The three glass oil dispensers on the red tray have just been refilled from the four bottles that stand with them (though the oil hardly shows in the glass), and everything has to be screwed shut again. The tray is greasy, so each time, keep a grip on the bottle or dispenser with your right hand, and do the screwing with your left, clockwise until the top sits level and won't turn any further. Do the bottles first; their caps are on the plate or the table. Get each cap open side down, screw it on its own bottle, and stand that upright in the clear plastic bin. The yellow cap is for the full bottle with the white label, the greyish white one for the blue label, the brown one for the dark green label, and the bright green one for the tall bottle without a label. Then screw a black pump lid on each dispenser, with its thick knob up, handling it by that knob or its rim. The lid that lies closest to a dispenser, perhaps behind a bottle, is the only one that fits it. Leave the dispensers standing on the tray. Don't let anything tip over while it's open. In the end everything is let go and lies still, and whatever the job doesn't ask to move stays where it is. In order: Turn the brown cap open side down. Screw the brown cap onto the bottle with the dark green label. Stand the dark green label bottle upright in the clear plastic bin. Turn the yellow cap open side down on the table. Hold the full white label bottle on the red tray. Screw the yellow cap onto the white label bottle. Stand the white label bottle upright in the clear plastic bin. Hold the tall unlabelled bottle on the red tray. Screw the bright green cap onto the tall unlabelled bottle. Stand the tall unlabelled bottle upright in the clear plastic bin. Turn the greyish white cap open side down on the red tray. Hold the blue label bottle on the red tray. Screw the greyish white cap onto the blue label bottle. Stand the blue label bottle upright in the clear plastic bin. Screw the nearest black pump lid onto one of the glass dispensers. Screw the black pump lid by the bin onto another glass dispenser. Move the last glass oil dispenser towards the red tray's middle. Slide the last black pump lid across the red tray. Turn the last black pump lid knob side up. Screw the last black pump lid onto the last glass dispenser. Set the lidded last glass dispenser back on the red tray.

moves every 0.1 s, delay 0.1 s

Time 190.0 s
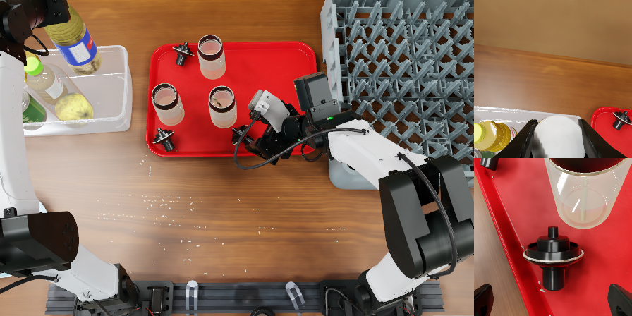C572 R508703332433572518542516589079 L418634367487564576598500518029

L495475500507499502490
L495476500507499502490
L495476500507499501490
L495478500506499501490
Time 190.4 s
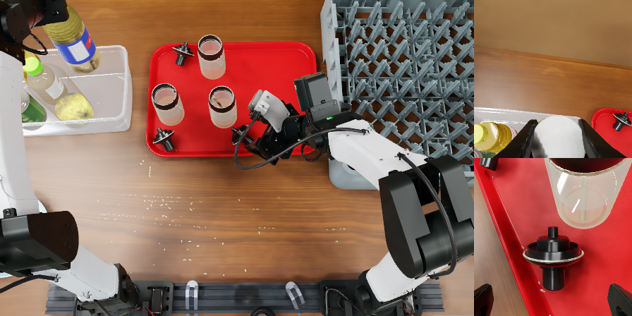C572 R508703332433572518542516589079 L418632368486563577598500518029

L495483499505500501490
L498490499
L500496499
L501497499
